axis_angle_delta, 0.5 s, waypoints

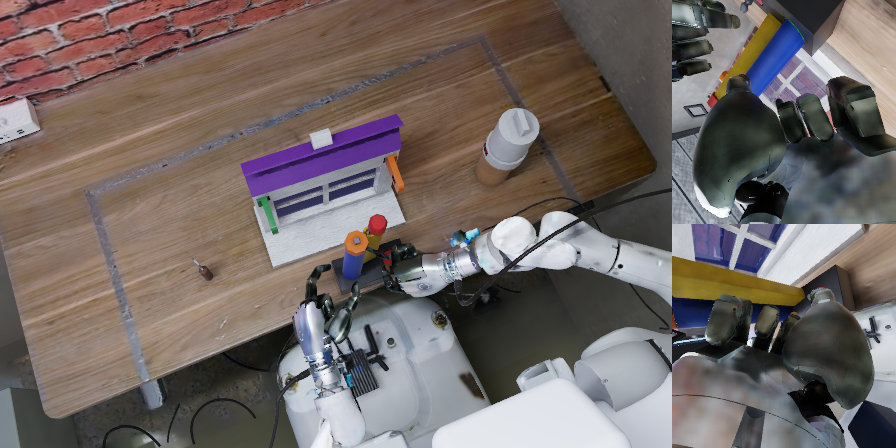R 343 -79 99, 49 10 -87, 19 -98 0, 35, tips 41 -139 241, 42 -185 242, 32 -140 150, 53 -143 142, 67 -149 120. L 341 47 133, 57 -82 -3, 82 57 1, 54, tips -12 135 241, -11 201 239, 4 149 142, 22 153 132, 41 163 118. Camera 101 162 1357, 28 -12 -95, -39 -92 0

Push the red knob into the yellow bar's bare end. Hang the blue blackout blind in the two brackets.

right position: -0.1 0.0 0.0; rotation: 0.54 0.73 -0.42 0.1; gripper: 3.4; middle: 0.0 0.0 0.0
left position: 0.0 -0.2 -0.3; rotation: -0.47 0.59 0.66 1.2; gripper: 5.8; thumb: 0.0 0.0 0.0; index: 0.0 0.0 0.0; middle: 0.0 0.0 0.0; ring: 0.0 0.0 0.0
